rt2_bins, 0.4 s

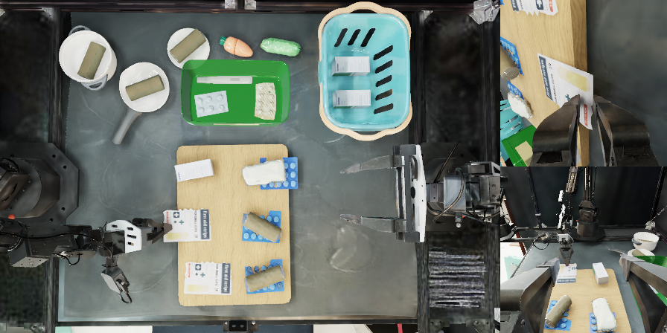R -7 -173 292, -3 100 0, 100 3 1, 63. L -91 166 30, 2 -71 -70, -1 70 -71, 11. Camera 16 -9 868, 4 -2 -100, 0 -100 2

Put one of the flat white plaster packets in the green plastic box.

0 128 128 128 128 128 128 0 129 123 165 128 127 129 255
